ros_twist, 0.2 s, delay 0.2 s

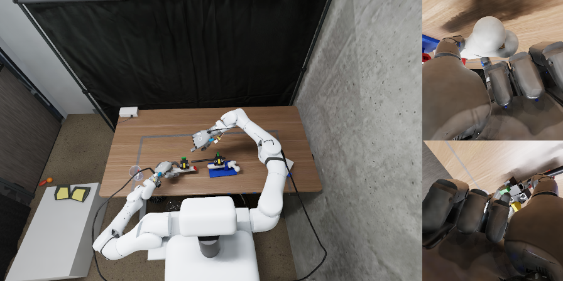R 511 62 212, 25 24 -94, 14 -97 -21, 40, tips -65 -137 233, -61 -187 234, -30 -144 134, -9 -147 131, 10 -154 123. L 443 199 64, 13 -54 -83, 99 9 10, 25, tips -60 151 223, -61 188 225, -30 153 127, -9 155 123, 10 161 115. Camera -190 -2 1392, 54 -2 -84, -5 -100 -1

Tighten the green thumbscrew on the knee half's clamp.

right_twist: {linear: {x: -0.001, y: -0.005, z: -0.005}, angular: {x: -0.01, y: -0.02, z: -0.01}}
right_gripper: {position: 0.043}
right_thumb: {thumb_x: 0.000, thumb_y: 0.000, thumb_z: 0.000}
right_index: {index_x: 0.000, index_y: 0.000, index_z: 0.000}
right_middle: {middle_x: 0.000, middle_y: 0.000, middle_z: 0.000}
right_ring: {ring_x: 0.000, ring_y: 0.000, ring_z: 0.000}
right_little: {little_x: 0.000, little_y: 0.000, little_z: 0.000}
left_twist: {linear: {x: 0.000, y: 0.000, z: 0.000}, angular: {x: 0.00, y: 0.00, z: 0.00}}
left_gripper: {position: 0.000}
left_thumb: {thumb_x: 0.000, thumb_y: 0.000, thumb_z: 0.000}
left_index: {index_x: 0.000, index_y: 0.000, index_z: 0.000}
left_middle: {middle_x: 0.000, middle_y: 0.000, middle_z: 0.000}
left_ring: {ring_x: 0.000, ring_y: 0.000, ring_z: 0.000}
left_little: {little_x: 0.000, little_y: 0.000, little_z: 0.000}
